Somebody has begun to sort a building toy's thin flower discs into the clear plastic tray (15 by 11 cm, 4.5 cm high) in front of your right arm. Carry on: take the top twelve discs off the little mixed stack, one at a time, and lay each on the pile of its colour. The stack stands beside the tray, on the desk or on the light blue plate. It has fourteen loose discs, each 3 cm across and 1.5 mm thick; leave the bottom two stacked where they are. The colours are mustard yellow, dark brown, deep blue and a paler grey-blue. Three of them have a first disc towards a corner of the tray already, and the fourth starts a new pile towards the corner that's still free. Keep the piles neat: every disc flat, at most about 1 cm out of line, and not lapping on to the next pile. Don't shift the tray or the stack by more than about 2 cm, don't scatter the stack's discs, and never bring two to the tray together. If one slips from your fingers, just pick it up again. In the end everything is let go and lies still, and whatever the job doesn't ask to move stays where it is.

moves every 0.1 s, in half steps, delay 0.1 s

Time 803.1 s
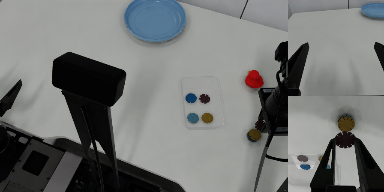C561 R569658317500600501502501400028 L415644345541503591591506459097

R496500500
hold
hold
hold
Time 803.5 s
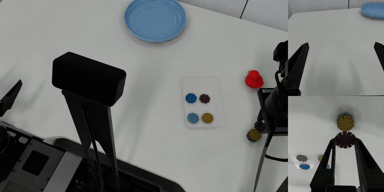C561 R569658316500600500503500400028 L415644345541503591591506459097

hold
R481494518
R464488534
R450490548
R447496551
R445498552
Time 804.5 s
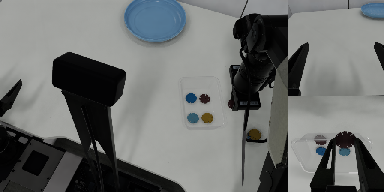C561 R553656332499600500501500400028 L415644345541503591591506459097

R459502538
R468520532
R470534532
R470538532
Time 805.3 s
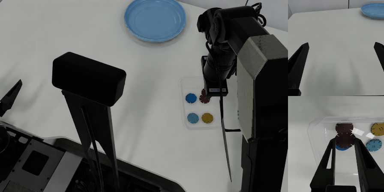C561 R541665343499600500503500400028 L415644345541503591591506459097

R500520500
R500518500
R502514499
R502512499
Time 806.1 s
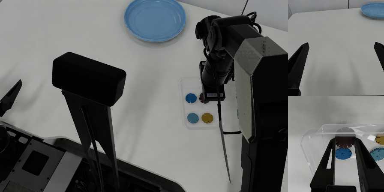C561 R541670343499600500503500400028 L415644345541503591591506459097

R500506500502500499514
R502502499502500499514
R502500499499500498507
hold
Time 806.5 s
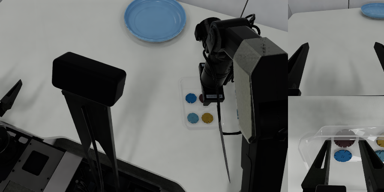C561 R540671343499600500503500400041 L415644345541503591591506459097

hold
hold
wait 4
R502478499
R501456497
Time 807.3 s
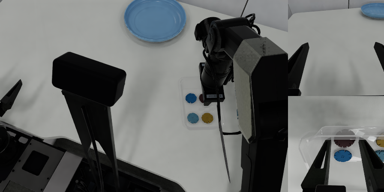C561 R541671343500600500503500400041 L415644345541503591591506459097

R518434486
R532420472
R548444459
R557478454
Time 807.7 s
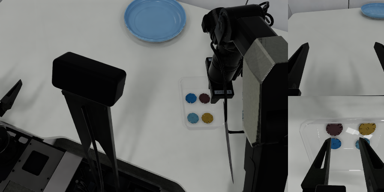C561 R544659339500600499503499400041 L415644345541503591591506459097

R560500446
R558504445
R558502445
R558500445
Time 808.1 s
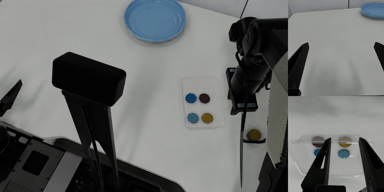C561 R555658329500600499504499400041 L415644345541503591591506459097

R555512448
R548522453
R539524458
R529518469
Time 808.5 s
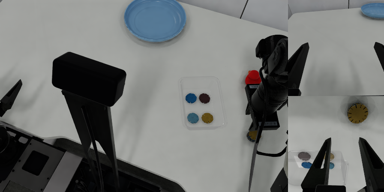C561 R564661320500600500503500400041 L415644345541503591591506459097

R520518479
R514520486
R511522489
R510518492
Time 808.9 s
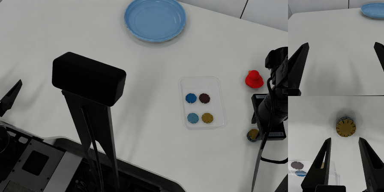C561 R568665316500600500503500400041 L415644345541503591591506459097

R510512492
R507512497
R504514500
R503512503
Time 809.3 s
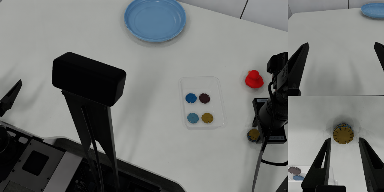C561 R569667315501600500503500400041 L415644345541503591591506459097

R503510501
R503510501
R502508499501500502494
R502504499501500502494
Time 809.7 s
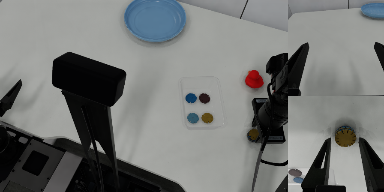C561 R569669316501600501503501400040 L415644345541503591591506459097

hold
hold
hold
hold
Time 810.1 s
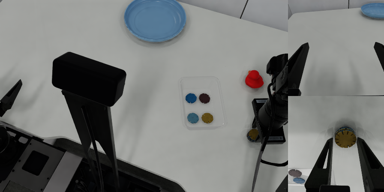C561 R569669316500600501503501400036 L415644345541503591591506459097

hold
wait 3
R500500500500500500491
R500500500500500500491
hold
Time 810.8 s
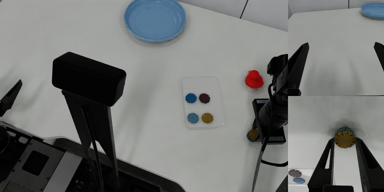C561 R569669316500600501502501400030 L415644345541503591591506459097

hold
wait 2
R500492500
R500482500
R496450501
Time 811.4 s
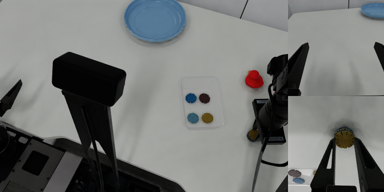C561 R569669316500600500502500400028 L415644345541503591591506459097

R492424507
R494442511
R495476509
R496496500
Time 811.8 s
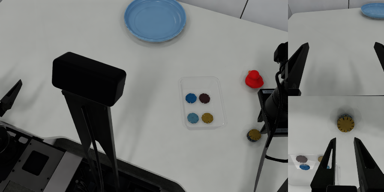C561 R569658316500600501502501400028 L415644345541503591591506459097

hold
hold
hold
hold
hold
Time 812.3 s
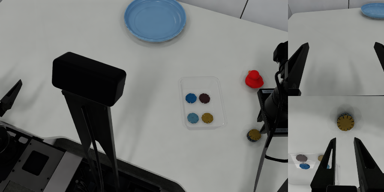C561 R569658316500600501503501400028 L415644345541503591591506459097

hold
hold
R501518497500500500514
R502532495500500500514
R503526492498500501508
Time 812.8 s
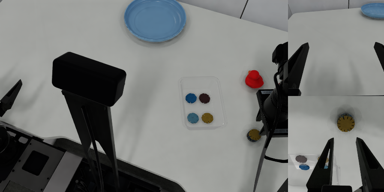C561 R568660316500600501503501400037 L415644345541503591591506459097

R504522494
R503522497
R504524494
R505520496
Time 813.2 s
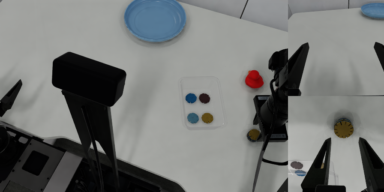C561 R568665315500600501503501400041 L415644345541503591591506459097

R505512496
R504512500
R504514505
R504512505
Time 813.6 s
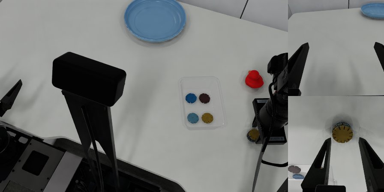C561 R569667315500600500502500400041 L415644345541503591591506459097

R503510503
R503510503
R503506501500500500494
R503504501500500500494
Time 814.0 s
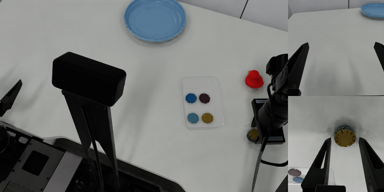C561 R569669316500600500502500400041 L415644345541503591591506459097

hold
hold
hold
hold
hold
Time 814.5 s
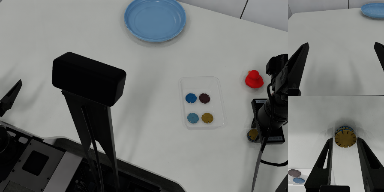C561 R569669316500600500503500400036 L415644345541503591591506459097

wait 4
R500500500500500500491
R500500500500500500491
hold
hold
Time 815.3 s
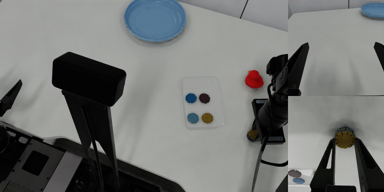C561 R569669316500600500502500400028 L415644345541503591591506459097

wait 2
R500490500
R500482500
R496450501
R491422506
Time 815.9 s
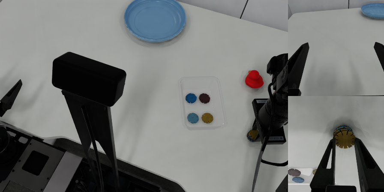C561 R569668315500600499503499400028 L415644345541503591591506459097

R493440509
R495474509
R496494500
R497500499
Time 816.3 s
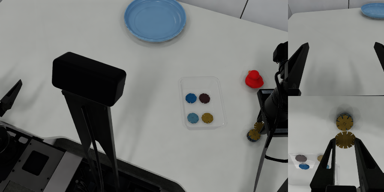C561 R569658316500600501503501400028 L415644345541503591591506459097

hold
R480494508
R464488517
R446488526
R436492530
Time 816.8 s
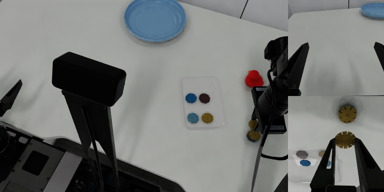C561 R564657318500600500501500400028 L415644345541503591591506459097

R438494527
R438498527
R434500529
R436502528
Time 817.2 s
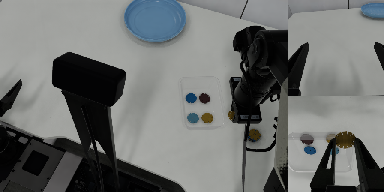C561 R553656323499600500501500400028 L415644345541503591591506459097

R452524521
R467540515
R478544509
R484532504
